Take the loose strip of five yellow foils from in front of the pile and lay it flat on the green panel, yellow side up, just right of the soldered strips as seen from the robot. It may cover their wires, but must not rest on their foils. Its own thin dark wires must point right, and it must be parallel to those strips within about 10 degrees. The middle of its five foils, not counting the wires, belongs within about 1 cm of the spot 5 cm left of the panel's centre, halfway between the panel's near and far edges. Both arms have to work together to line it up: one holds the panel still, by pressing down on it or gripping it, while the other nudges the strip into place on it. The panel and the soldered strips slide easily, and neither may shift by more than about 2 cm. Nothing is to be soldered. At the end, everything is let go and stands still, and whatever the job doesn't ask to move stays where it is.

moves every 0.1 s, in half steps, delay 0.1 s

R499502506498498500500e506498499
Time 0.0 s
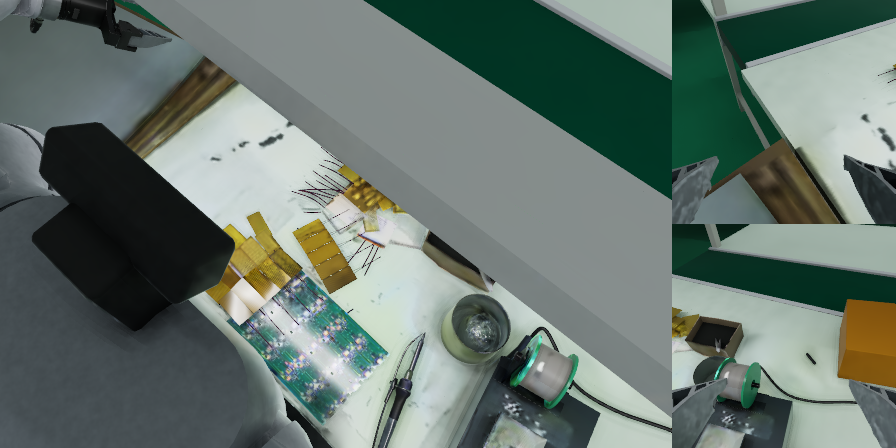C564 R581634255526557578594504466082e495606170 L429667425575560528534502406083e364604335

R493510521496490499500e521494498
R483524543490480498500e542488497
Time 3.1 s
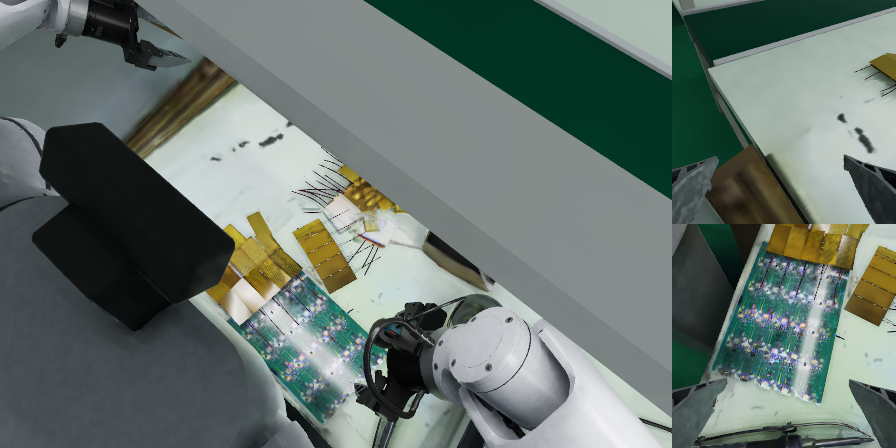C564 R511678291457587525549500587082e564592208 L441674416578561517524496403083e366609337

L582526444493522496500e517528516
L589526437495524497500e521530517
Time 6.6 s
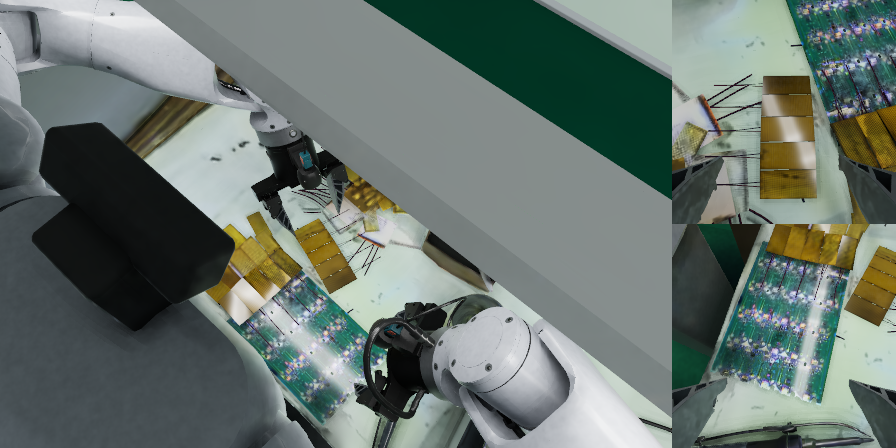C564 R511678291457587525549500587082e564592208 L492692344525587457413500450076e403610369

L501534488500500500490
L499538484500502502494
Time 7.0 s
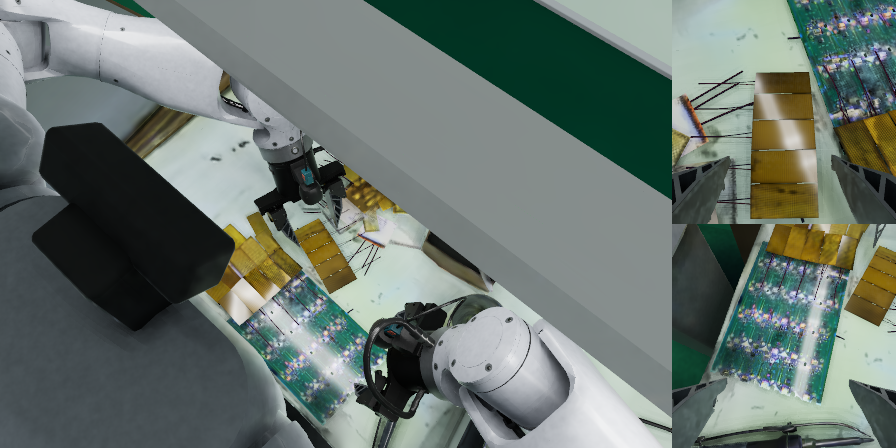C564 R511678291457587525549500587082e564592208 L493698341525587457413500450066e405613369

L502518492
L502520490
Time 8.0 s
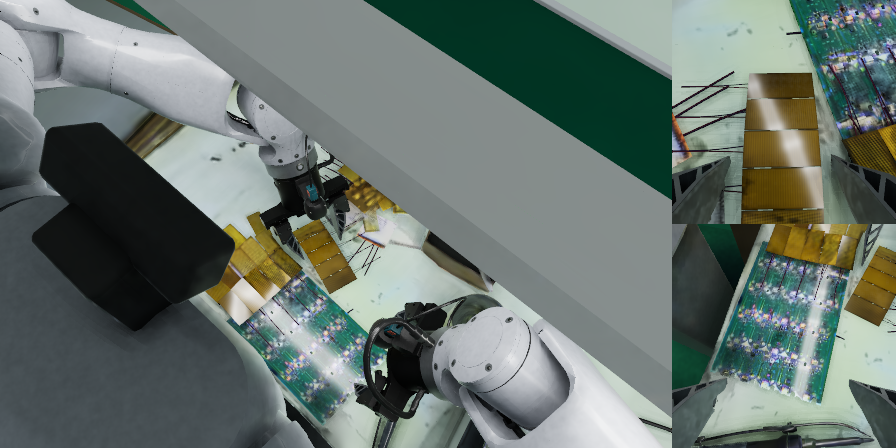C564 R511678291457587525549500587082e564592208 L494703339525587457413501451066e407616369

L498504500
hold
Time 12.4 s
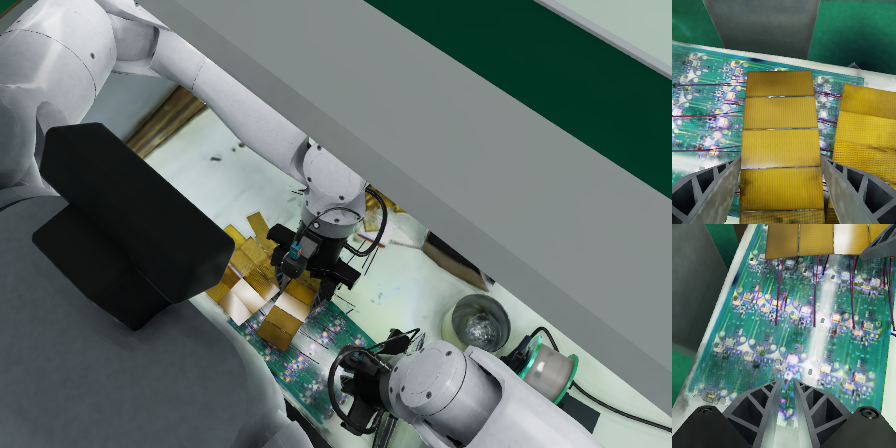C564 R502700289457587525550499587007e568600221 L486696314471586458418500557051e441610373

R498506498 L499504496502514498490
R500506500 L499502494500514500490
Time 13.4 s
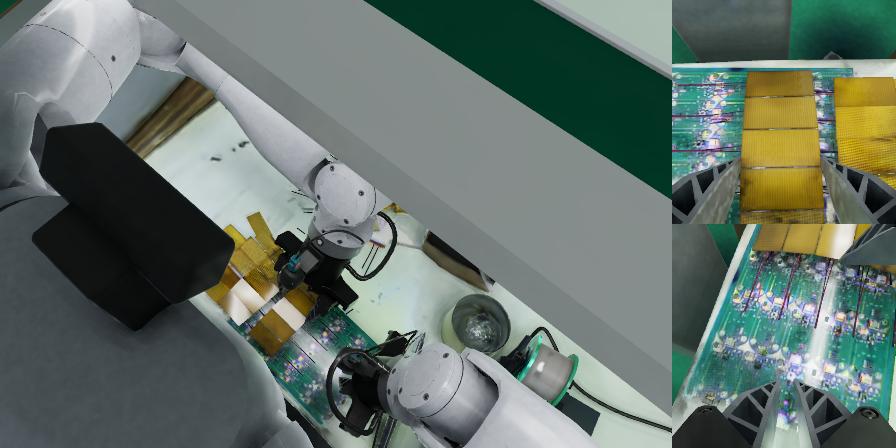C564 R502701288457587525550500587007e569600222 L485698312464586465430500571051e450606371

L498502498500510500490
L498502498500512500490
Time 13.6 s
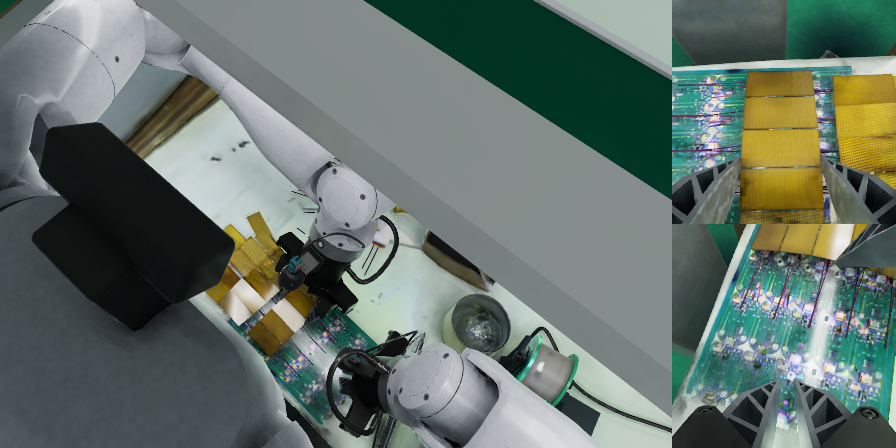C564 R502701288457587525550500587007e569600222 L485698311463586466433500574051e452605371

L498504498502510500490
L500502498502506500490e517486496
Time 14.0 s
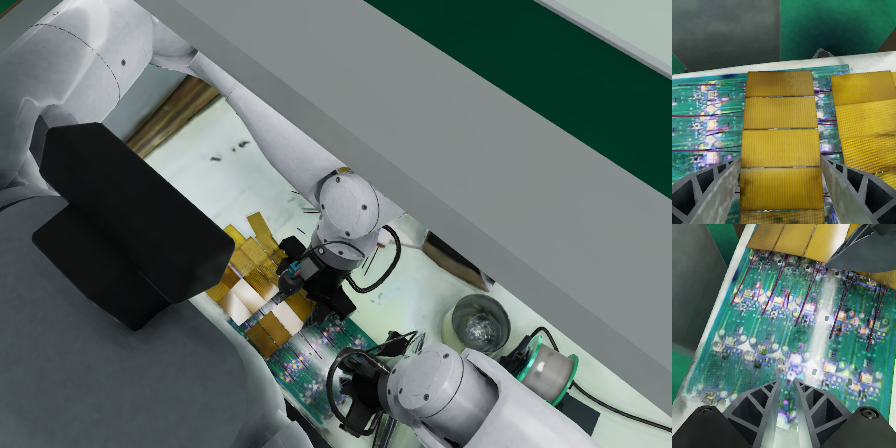C564 R502701288457587525550500587007e569600222 L485699310461586468436500577051e455604370

hold
hold
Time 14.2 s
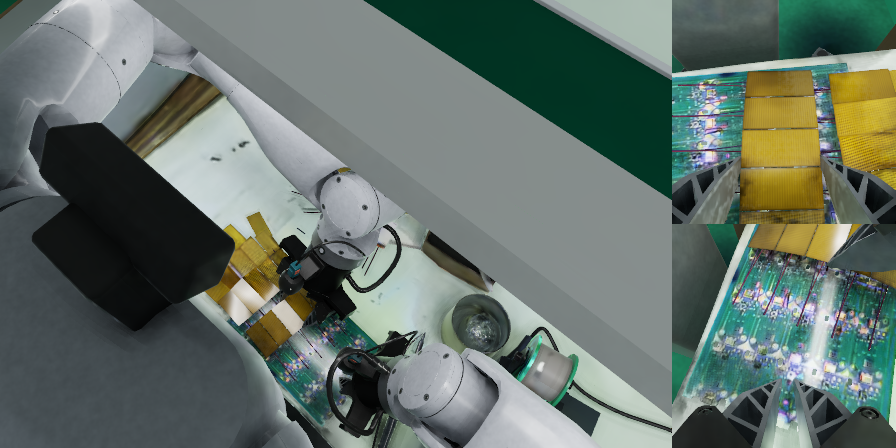C564 R502701288457587525550500587007e569600222 L485699311461587469437499577051e455604370

hold
L502502500
R500502500 L502504498
R500504500 L500508498498502500490
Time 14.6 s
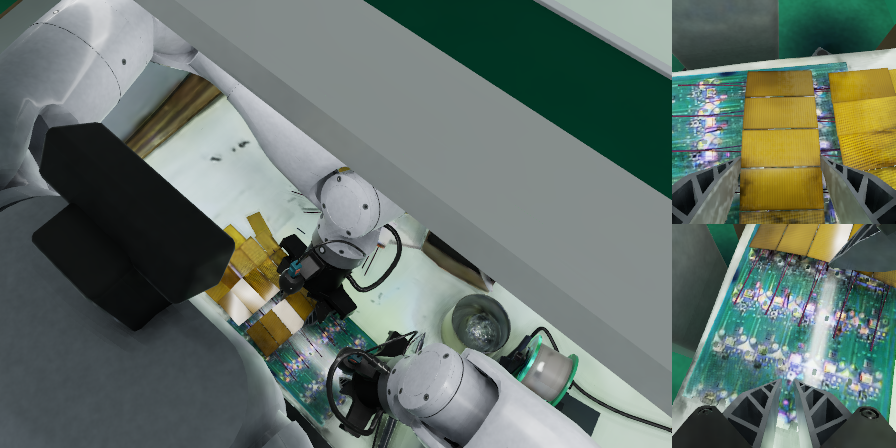C564 R502701288457587525550500587007e569600222 L485699311461587469436499577051e455604370

R500504500 L498508498
R500504500 L498510498
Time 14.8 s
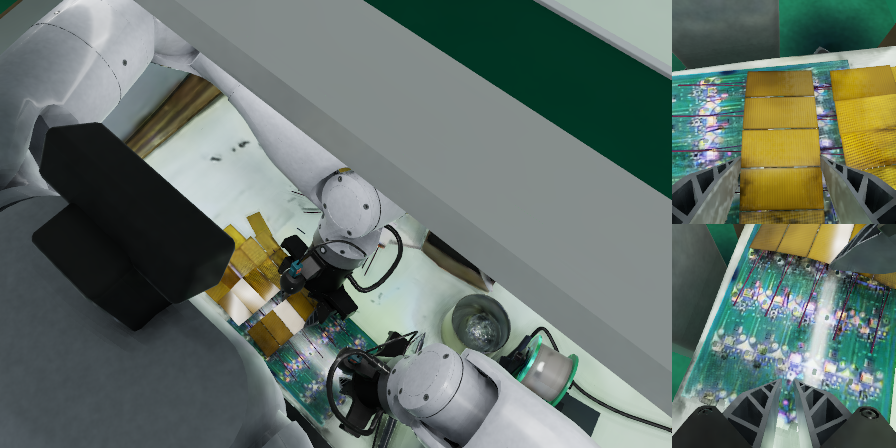C564 R502702288457587525550500587007e569601222 L485700311461586468437500578051e456604369

R500504500 L500510498
R500504500 L498510498500502500490e513494497
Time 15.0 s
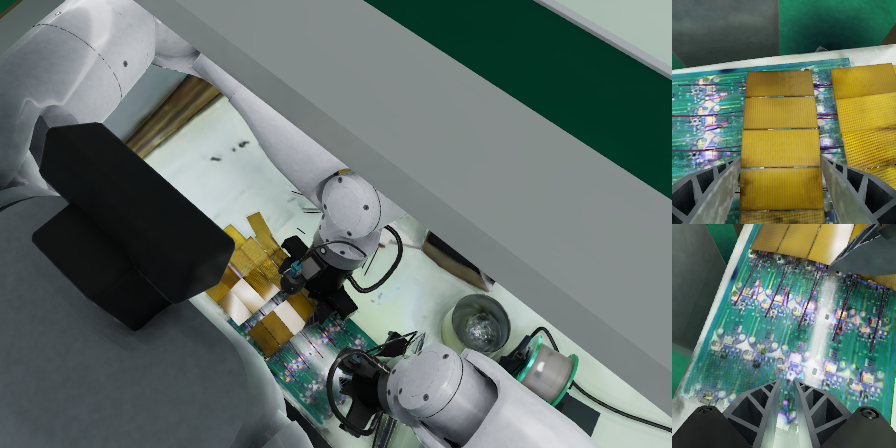C564 R502702288457587525550500587007e569601222 L485701311461586468437500578051e456604369

R500504500 L498508498e513494497
R500506500
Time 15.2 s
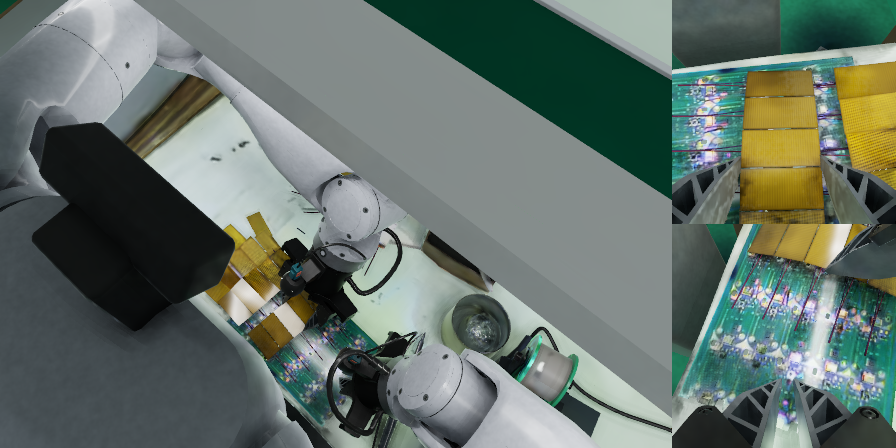C564 R502702288457587525550500587007e569601222 L485701310461586468438500578051e457604369

R500508500
R500506498
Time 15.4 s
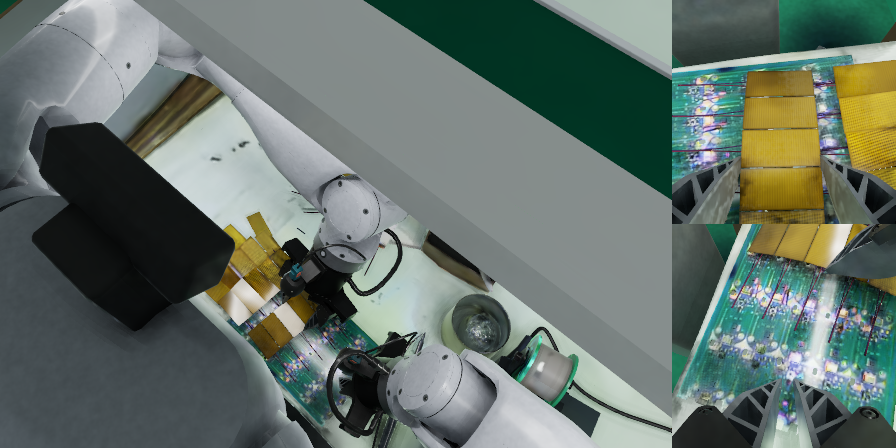C564 R502703289457586526550499587007e569601223 L485701310461586468438500578051e457604369

R500500500
hold
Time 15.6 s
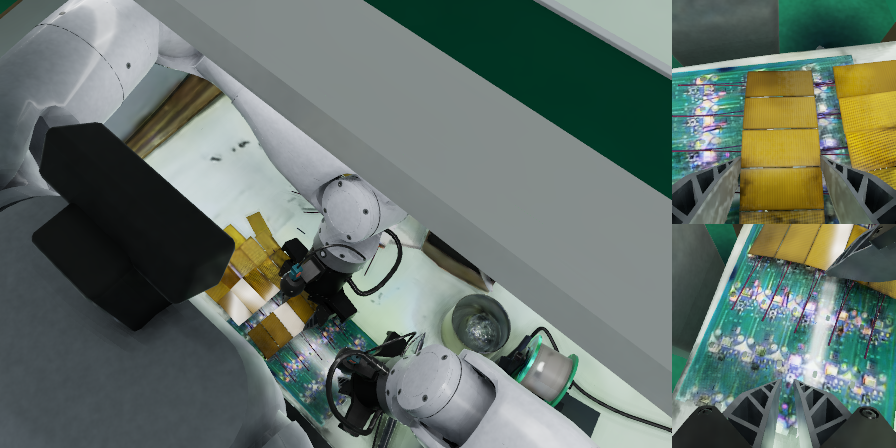C564 R502703289457586526550499587007e569601223 L485702310461586469438500578051e457604369

R500498500
hold
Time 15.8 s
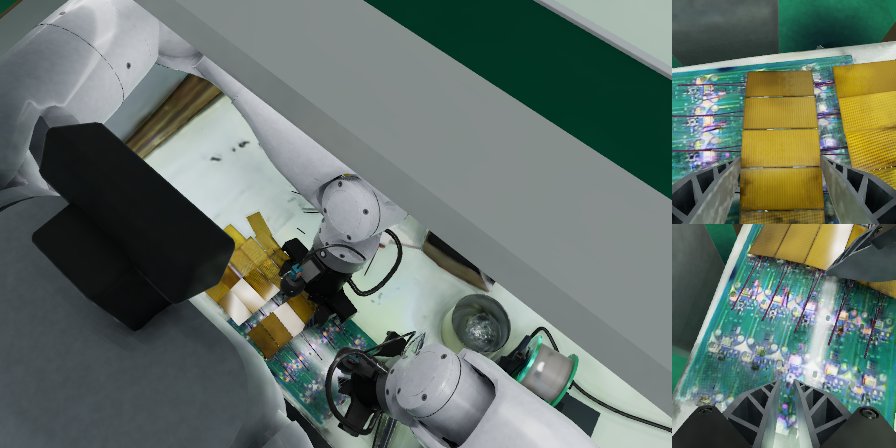C564 R502703289457587525550500587007e569601223 L485702310461586469438500578051e457604369

R502502500 L500502500
R502506500 L500506500
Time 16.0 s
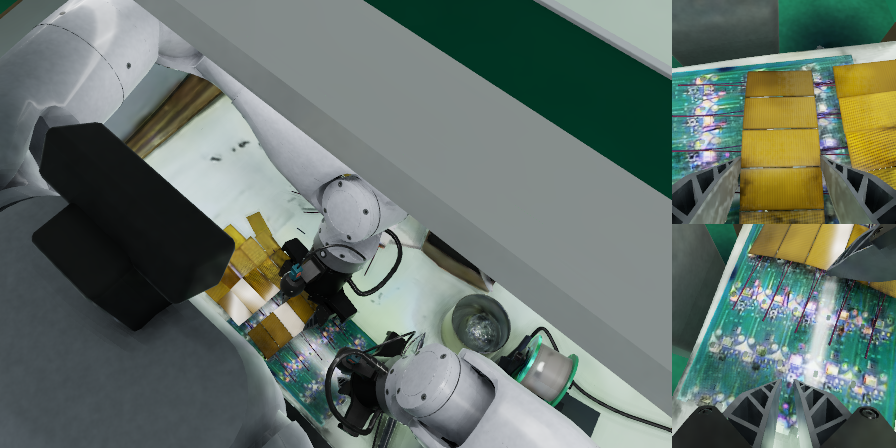C564 R502703289457587525550500587007e569601223 L485702310461586469438500578051e457604369

R502504500 L500506500500500500514
R502504498 L498504498500500500511
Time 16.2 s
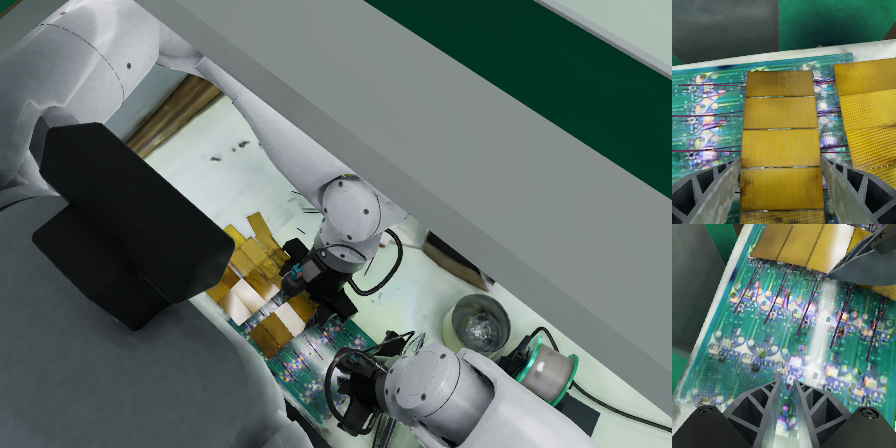C564 R501703289456586525550499587007e569601223 L485702311461587469438500578053e457604369

R502504498 L498502498500500500507
R502504498
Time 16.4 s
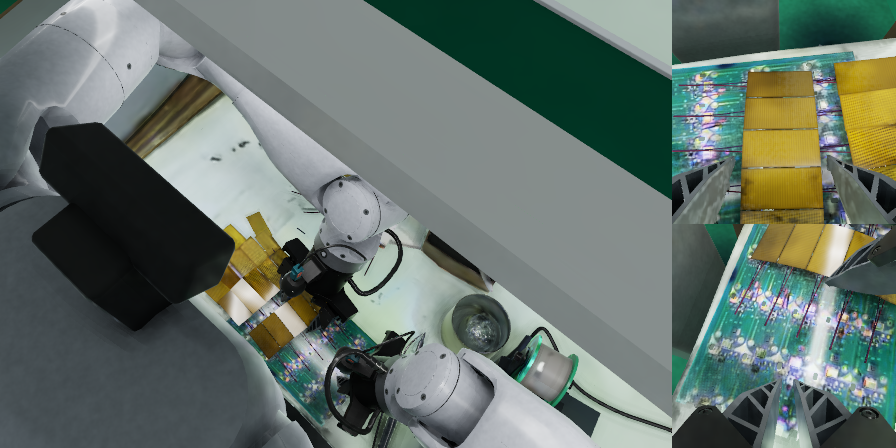C564 R501703289456586526550499587007e569601223 L485702311461587469438500578060e457604369

R504504499
R504504499
R504504499 L498498502509502508500
R504504499 L497492503517502514500
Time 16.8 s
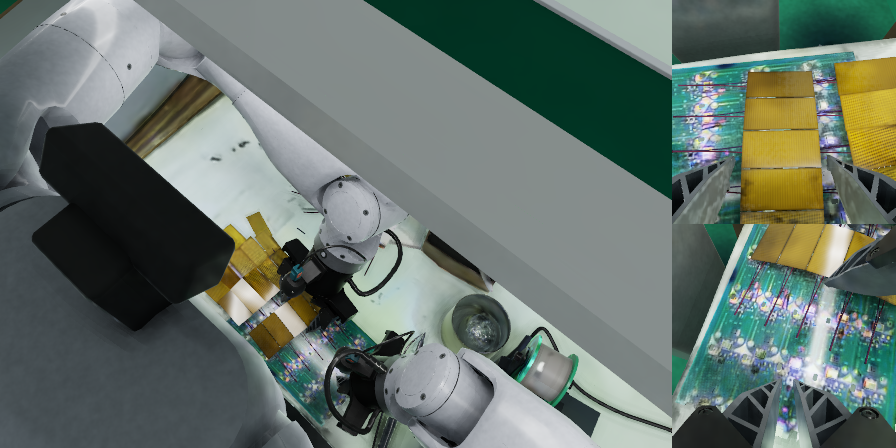C564 R501703289456586526550499587007e569601223 L485702311459586471438497578060e459604368

R504504499 L502490502519500514500
R504504499 L502494502511500506500
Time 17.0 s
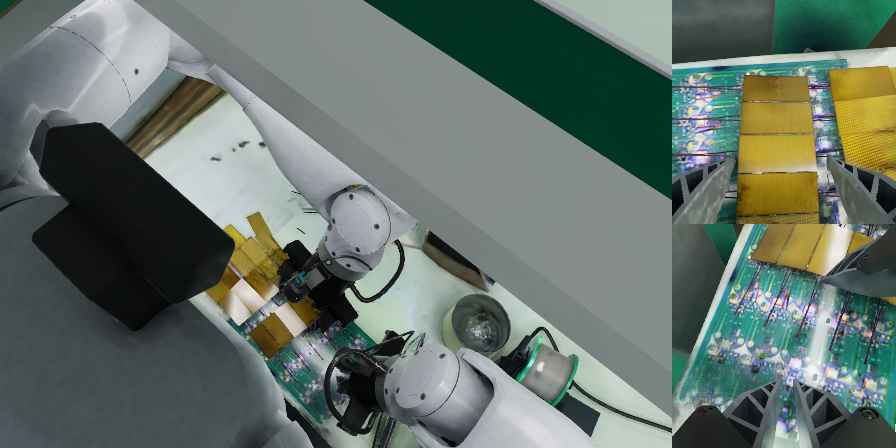C564 R501703289456586526550499587007e569601223 L484701311454586477438488578060e462604366

R505504497 L499498504e518476494
R505504497 L496498507e513474499
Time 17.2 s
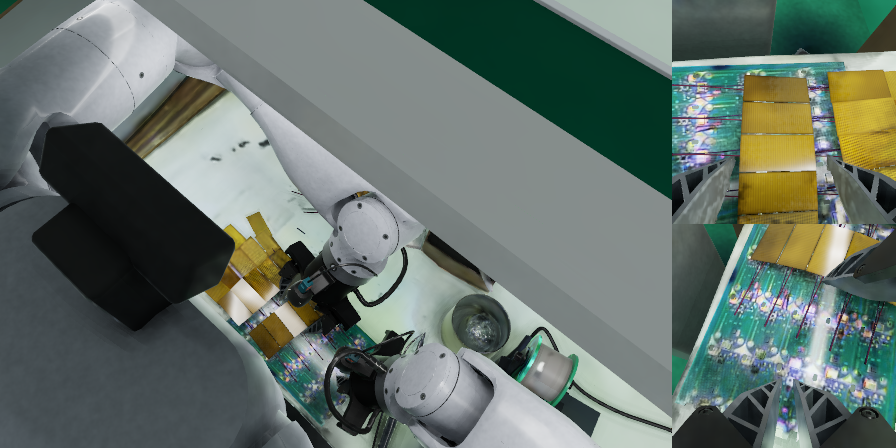C564 R501703289456586526550499587007e569601223 L484701310454586477438487577060e464602365

R504504499 L496498511
R504504499 L497498505
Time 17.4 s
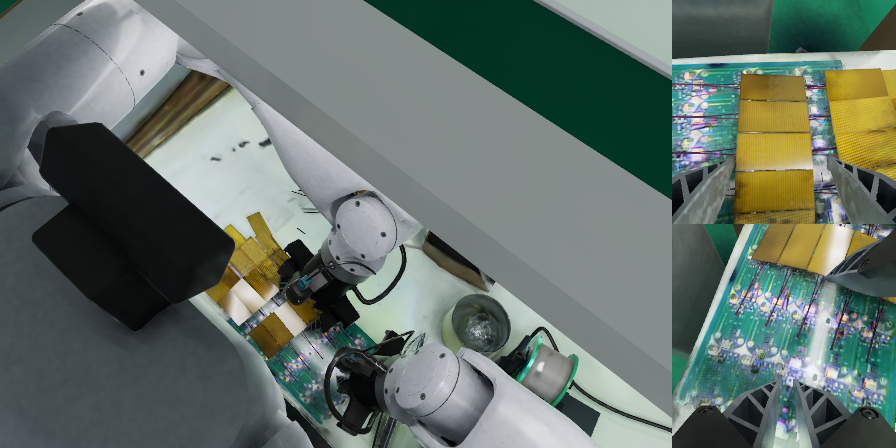C564 R501703289456586526550499587007e569601223 L484701312454586478438486578060e465601365

R505504497 L495498505
R505504497 L494498507
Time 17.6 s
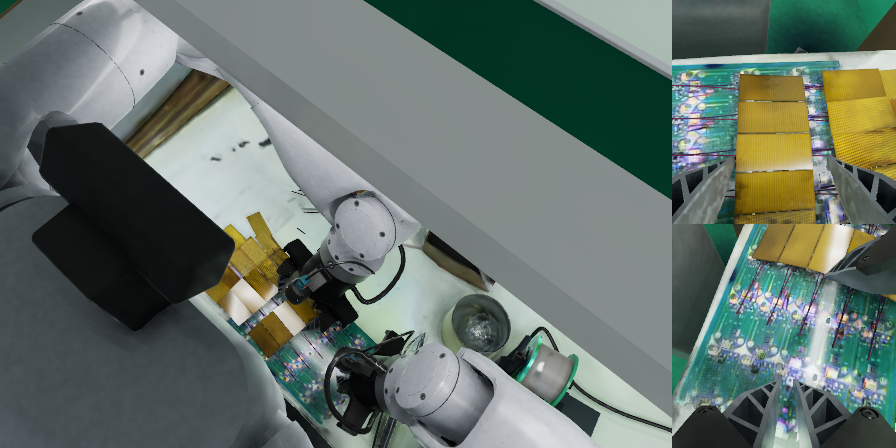C564 R501703289456586526550499587007e569601223 L484701312454586478439486578060e465600365

R504504499 L496498507e504484499
R504504499 L496498507e506484499
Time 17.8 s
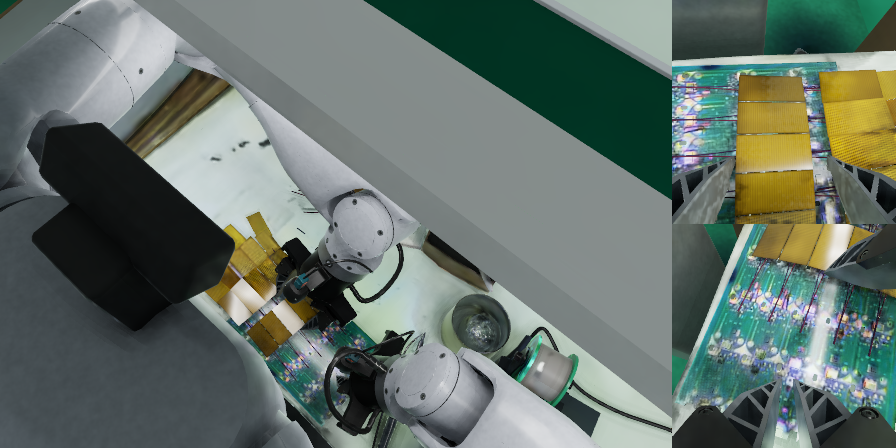C564 R501703289456586526550499587007e569601223 L483701312454586478438487577060e465599365

R505504497 L496498507
R505504497 L495498505
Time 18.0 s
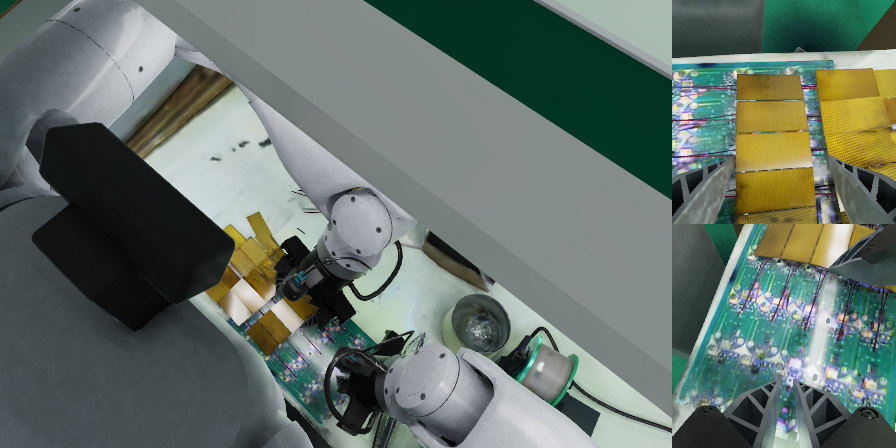C564 R501703289456586526550499587007e569601223 L483701313454586478438486578060e465598365

R504504499 L494498507
R504504499 L496498507
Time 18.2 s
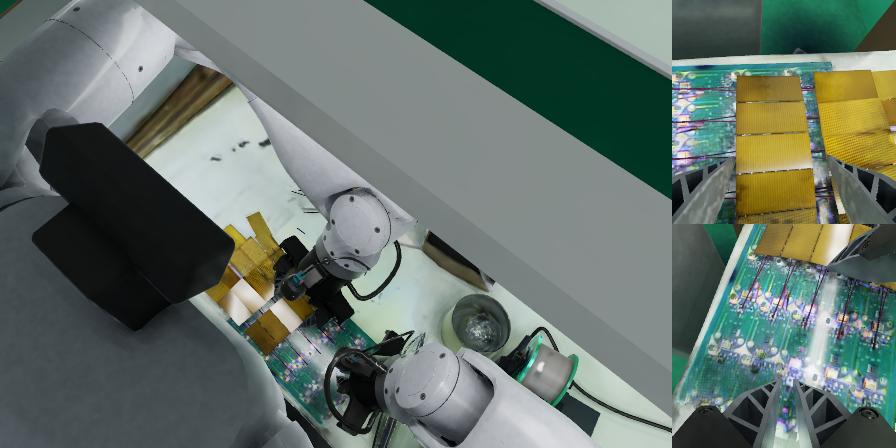C564 R501703289456586526550499587007e569601223 L482701313454586478439486578060e465598366

R505504497 L499500506
R505504497
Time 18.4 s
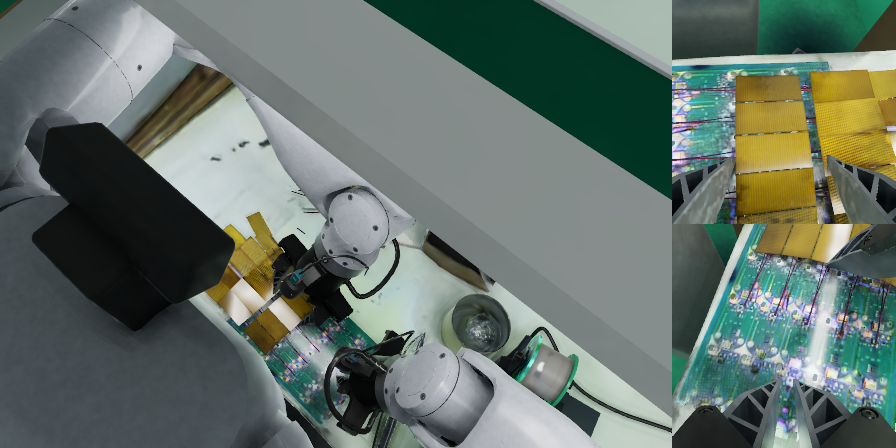C564 R501703289456586526550499587007e569601223 L482701313454586478439486578060e464598366

R504504499
R504504499
R505504497
R505504497
R505504497
R504504499
R504504499
R505492497 L502488498500500500508
R505478497 L503476497500498500508
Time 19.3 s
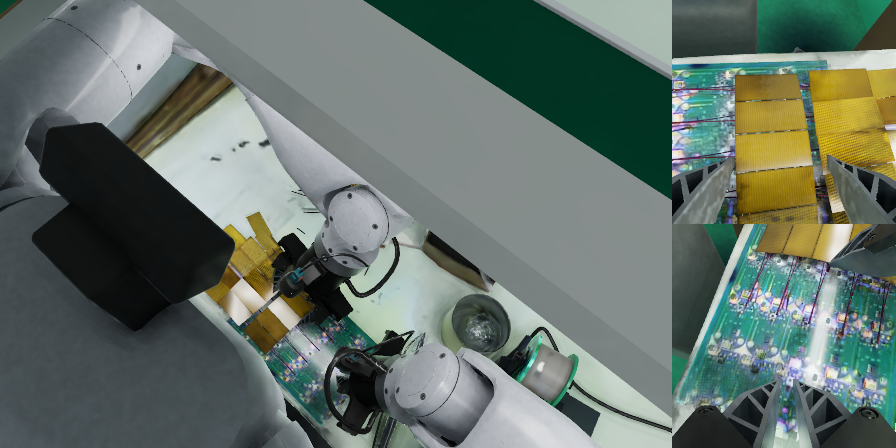C564 R501703289457587525550500587007e569601223 L482700314454586478439486578063e464597366

R509460496502500500533 L508460500490490498512
R513448495502500500533 L513452507483482494509
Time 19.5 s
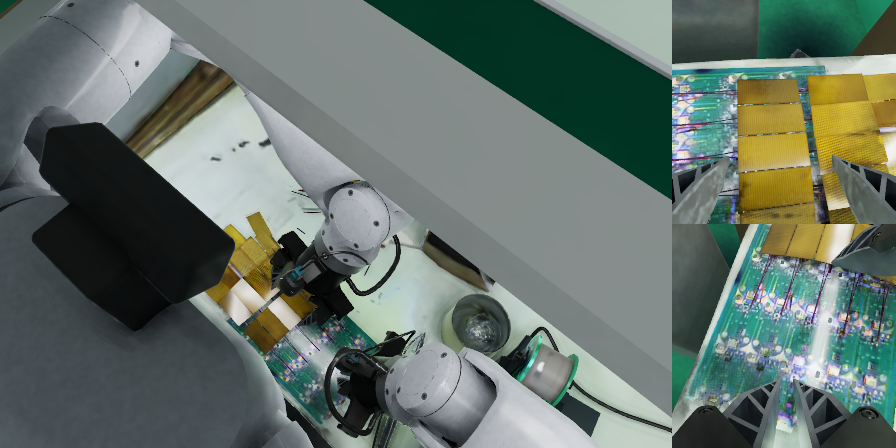C564 R502699288456586525549500587020e568599220 L482697313454585475437489577071e462595368

R518444492502502498540 L515450515481476494512
R518444492502502498540 L513450515481476494508
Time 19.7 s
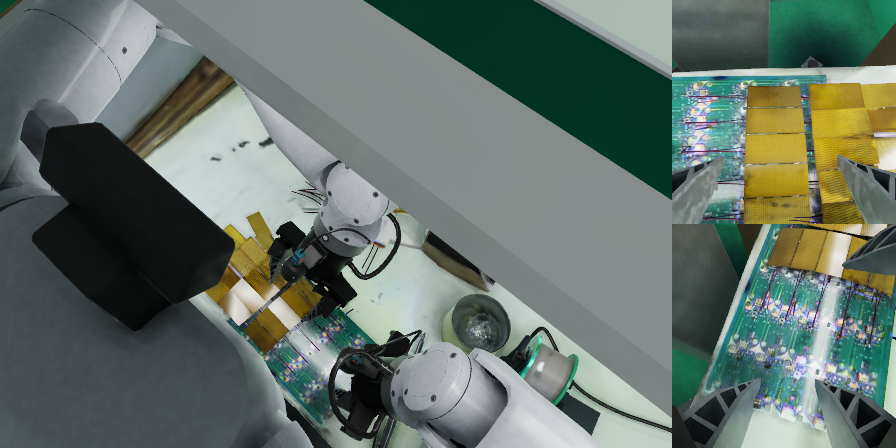C564 R503694287456586525549500587048e567597215 L484692315458584465430495572078e456593370

R513466497502502498534 L508470510489486496505
R509488504502502498516 L503490503
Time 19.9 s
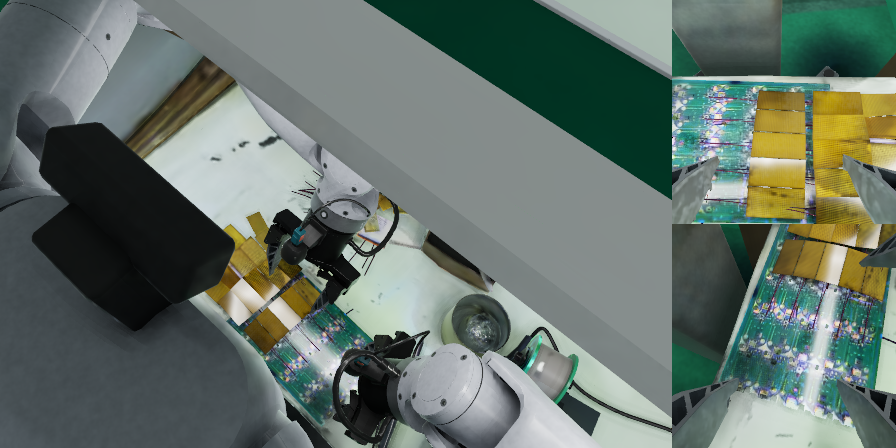C564 R504690286456586525550499587078e566595211 L485688317462583459426500567082e452592372

R503498503500500500505 L501498496
L501498496
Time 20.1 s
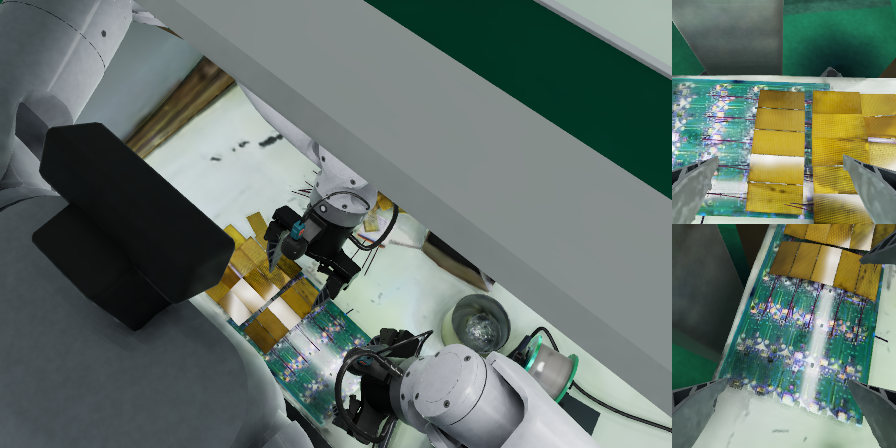C564 R504689286456586525550500587082e565595211 L485688316462583459426500567082e451591372

L501498496
L501498496
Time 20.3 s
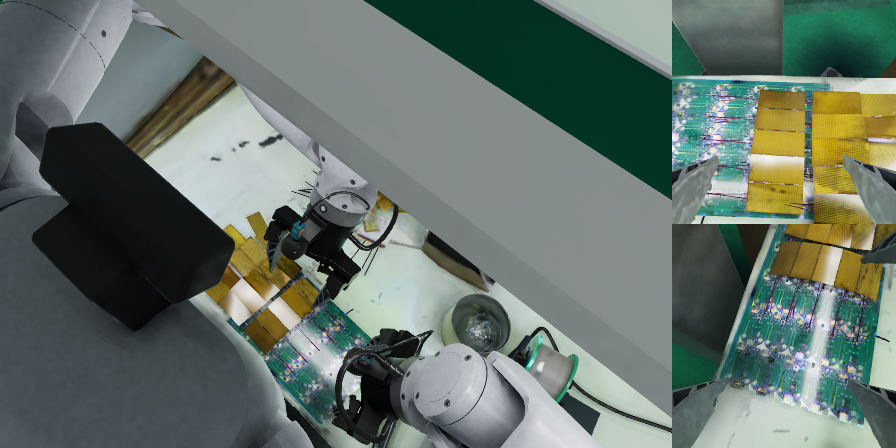C564 R504690286456586525550500587082e565595211 L485688316462583459426500567082e451591372

hold
hold
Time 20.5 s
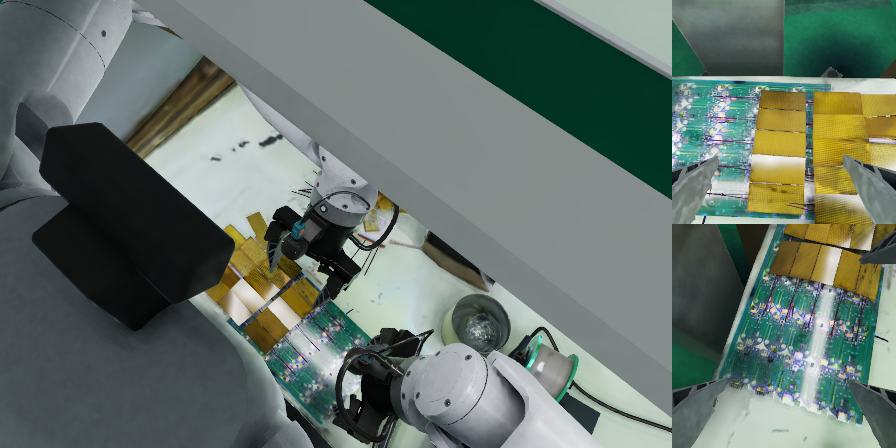C564 R504689286456586525550500587082e565595211 L485688316462583459426500567082e451591372

hold
hold
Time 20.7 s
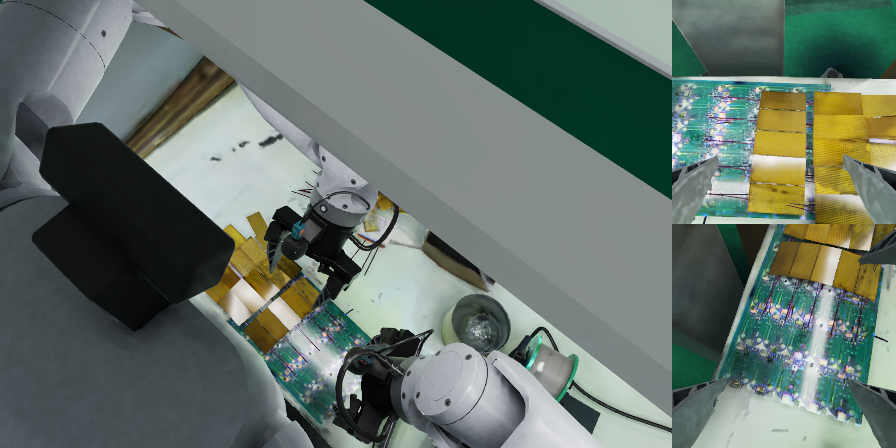C564 R504689286456586525550500587082e565595211 L485688316462583459426500567082e451591372

hold
hold
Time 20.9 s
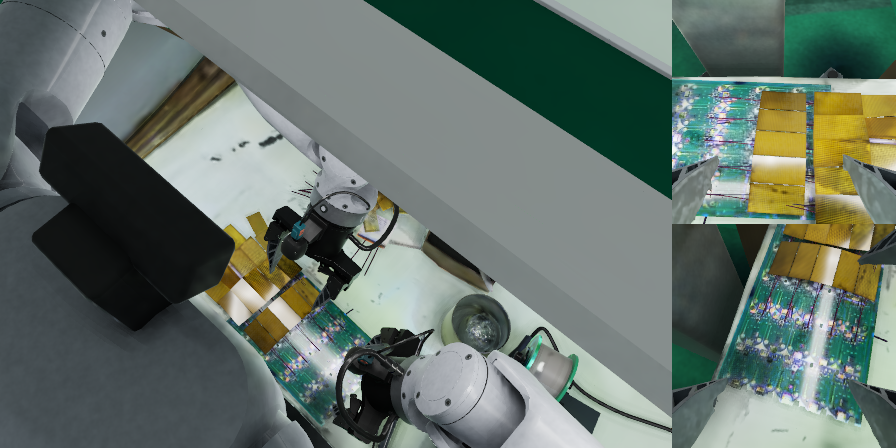C564 R504689286456586525550500587082e565595211 L485688316462583459426500567082e451591372

hold
hold
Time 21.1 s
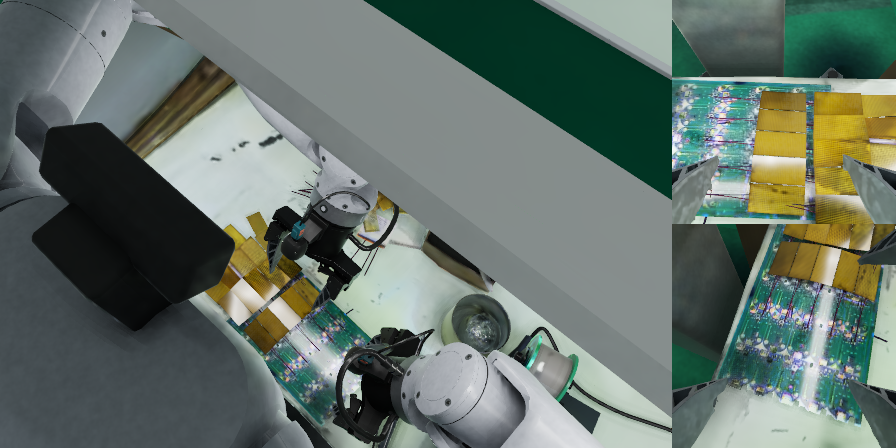C564 R504689286456586525550500587082e565595211 L485688316462583458426500567082e451591372

hold
hold
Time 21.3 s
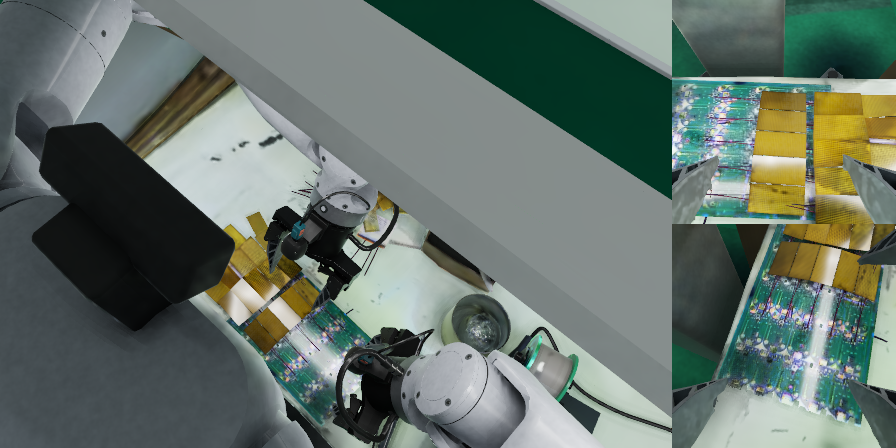C564 R504689286456586525549500587082e565595211 L485688316462583458426500567082e451591372

done
